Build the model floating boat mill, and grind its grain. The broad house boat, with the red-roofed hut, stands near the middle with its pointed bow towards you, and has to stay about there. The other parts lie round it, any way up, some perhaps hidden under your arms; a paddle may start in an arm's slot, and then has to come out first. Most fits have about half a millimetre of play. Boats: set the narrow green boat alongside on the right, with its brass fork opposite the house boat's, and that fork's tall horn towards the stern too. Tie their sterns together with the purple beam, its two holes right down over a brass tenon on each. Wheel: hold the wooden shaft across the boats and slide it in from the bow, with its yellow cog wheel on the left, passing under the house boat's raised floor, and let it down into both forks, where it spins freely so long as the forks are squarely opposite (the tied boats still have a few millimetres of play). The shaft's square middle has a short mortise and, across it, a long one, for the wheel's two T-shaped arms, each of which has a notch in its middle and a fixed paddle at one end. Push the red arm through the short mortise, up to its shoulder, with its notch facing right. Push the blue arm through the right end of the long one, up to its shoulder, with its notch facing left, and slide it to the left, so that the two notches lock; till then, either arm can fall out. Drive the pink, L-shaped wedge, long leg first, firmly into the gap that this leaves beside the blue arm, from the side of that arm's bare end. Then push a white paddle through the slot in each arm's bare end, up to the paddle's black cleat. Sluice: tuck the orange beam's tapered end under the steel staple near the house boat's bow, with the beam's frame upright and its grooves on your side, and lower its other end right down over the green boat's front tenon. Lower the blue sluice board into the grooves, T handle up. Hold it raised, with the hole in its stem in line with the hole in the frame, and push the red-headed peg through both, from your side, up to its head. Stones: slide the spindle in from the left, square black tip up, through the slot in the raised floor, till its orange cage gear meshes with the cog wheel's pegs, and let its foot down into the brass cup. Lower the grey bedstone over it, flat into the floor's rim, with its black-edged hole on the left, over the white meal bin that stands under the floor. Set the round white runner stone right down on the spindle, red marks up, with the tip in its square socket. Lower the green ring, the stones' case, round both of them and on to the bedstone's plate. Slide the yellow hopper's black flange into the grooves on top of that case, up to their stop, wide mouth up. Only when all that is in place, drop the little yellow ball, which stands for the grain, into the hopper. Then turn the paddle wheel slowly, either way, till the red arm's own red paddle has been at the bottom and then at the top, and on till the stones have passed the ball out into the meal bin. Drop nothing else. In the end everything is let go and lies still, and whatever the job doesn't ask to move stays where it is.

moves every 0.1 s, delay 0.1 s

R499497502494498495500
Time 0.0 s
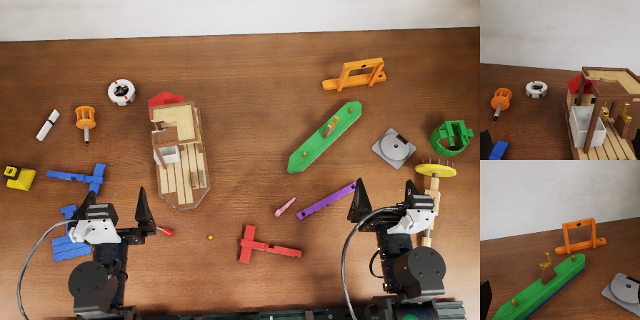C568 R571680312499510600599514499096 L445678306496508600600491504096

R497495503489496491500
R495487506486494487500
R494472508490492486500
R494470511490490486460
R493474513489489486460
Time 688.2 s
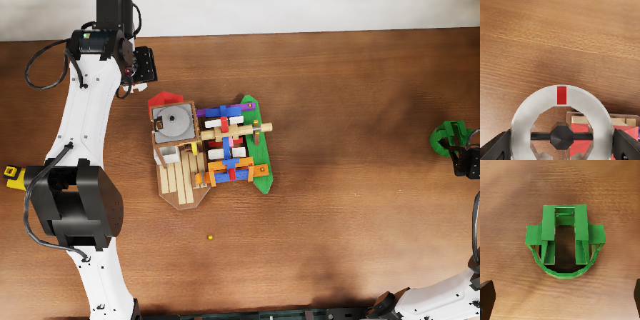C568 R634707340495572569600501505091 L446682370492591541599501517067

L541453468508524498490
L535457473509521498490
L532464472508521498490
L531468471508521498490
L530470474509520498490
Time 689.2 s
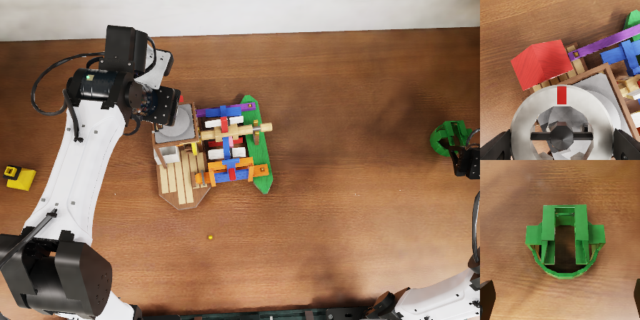C568 R634707340495572569600501505091 L463674347512590542597499474067

L513480497509507497490
L511483499508505497490
L510486498507504498490
L510486499508504498490
L510485499508504498490
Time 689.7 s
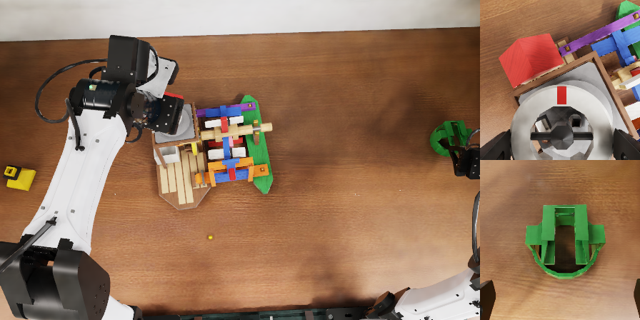C568 R634707340495572569600501505091 L464676346514590542596499471067

L510484499508504498490
L510482501508504498490
L510479501507504497490
L510478502507503497490
L510477502508503497490
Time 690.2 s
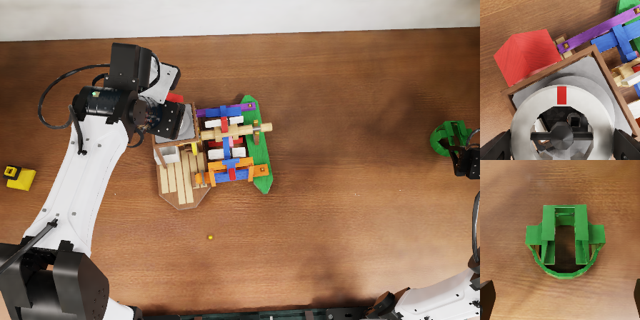C568 R634707340495572569600501505091 L465678345514589542595499469067

L509477502507503497490
L509477502507503497490
L509477503507503498490
L509477503507503497490
L509477503507503497490
L509477503507502497490
L509477503507502497490
L509477503507502497490
L509477503507502497490
L509477503507502497490
L508478503507502498490
L506482504506501498490
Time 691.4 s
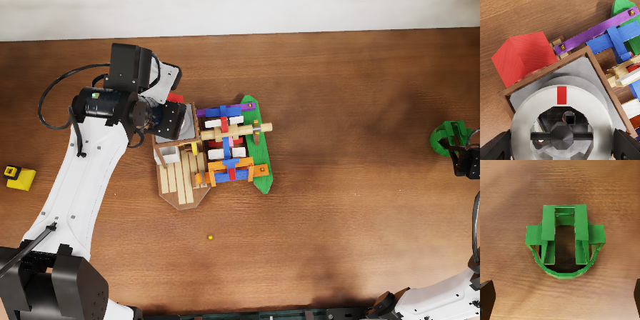C568 R634707340495572569600501505091 L466676344517588544594499467067

L503487504504501499490
L501491505503500499490
L501491505503500500490
L500491505503500500490
L500491505503500500490
L500491505503500500490
L500491505503500500490
L500491505503500500490
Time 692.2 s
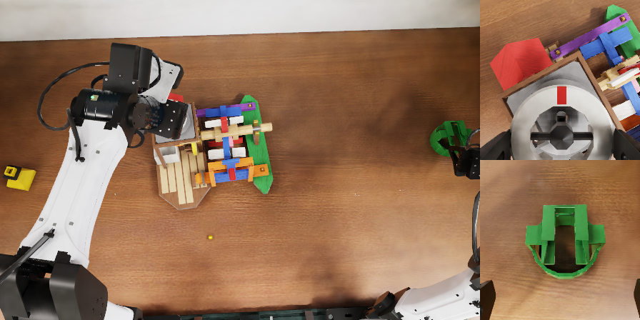C568 R634707340495572569600501505091 L467674344518587546594498467067

L500493504
L500496502
L500498501
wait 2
L500502501
L501505501
